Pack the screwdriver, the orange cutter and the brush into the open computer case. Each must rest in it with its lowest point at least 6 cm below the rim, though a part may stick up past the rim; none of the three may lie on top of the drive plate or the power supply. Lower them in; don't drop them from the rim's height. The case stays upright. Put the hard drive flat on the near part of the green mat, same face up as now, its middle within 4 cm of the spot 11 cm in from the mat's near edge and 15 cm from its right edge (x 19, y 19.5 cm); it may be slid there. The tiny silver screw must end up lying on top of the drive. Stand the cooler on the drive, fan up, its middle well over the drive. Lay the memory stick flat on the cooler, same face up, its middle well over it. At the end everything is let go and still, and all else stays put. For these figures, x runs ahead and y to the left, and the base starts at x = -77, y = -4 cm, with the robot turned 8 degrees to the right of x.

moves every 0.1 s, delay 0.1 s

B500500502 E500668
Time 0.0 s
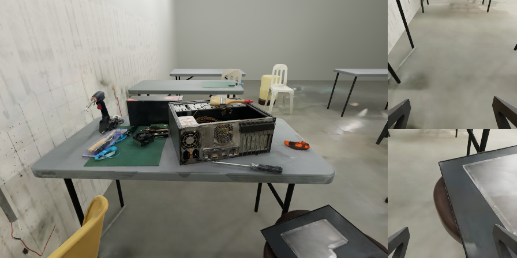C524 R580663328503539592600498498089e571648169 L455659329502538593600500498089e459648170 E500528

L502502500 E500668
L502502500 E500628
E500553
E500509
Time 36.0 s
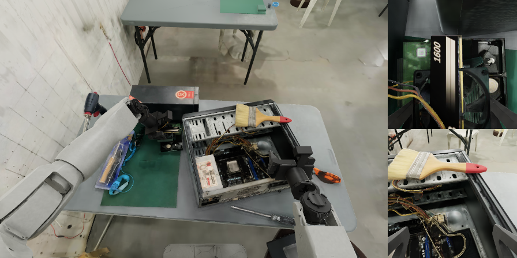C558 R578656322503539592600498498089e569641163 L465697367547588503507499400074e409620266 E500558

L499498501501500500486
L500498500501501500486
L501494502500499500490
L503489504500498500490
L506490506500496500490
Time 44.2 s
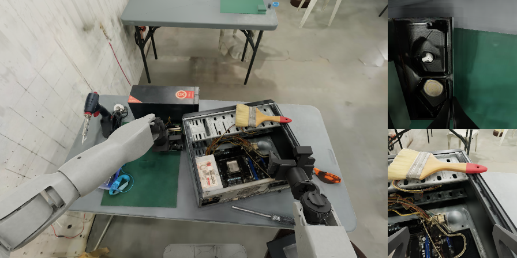C558 R578656322503539592600498498089e569641163 L464706348504600503505503400003e403619260 E500558

L483489470497499502497
L480492464
L480494464
L486495475e484498477
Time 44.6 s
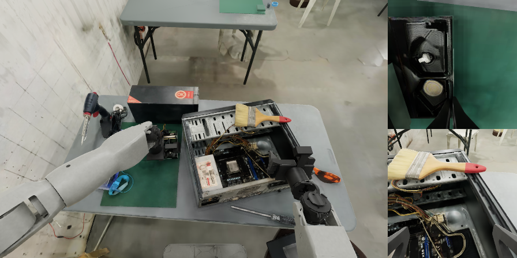C558 R578656322503539592600498498089e569641163 L458705336499600501505501400003e396617254 E500558

L487495475e485498476
L486495471
L491495474
L487495472
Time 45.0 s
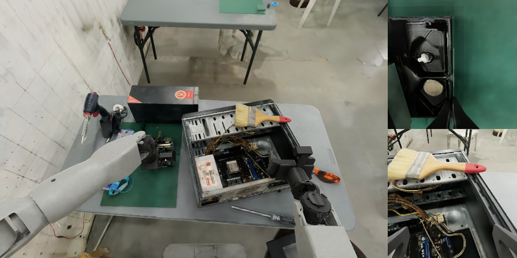C558 R578656322503539592600498498089e569641163 L454705326500600501505501400003e390617245 E500558

L485495470
L488493476
L486496473e486493476
L485495470e485492473
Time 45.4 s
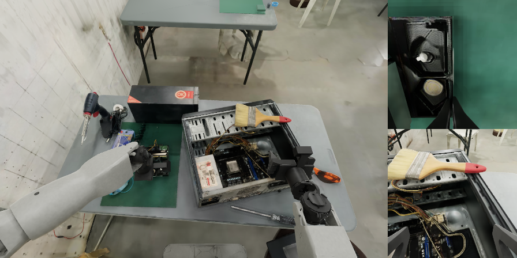C558 R578656322503539592600498498089e569641163 L449705317500600501505501400003e384614238 E500558

L490495473
L486498468
L487497469
L489494474
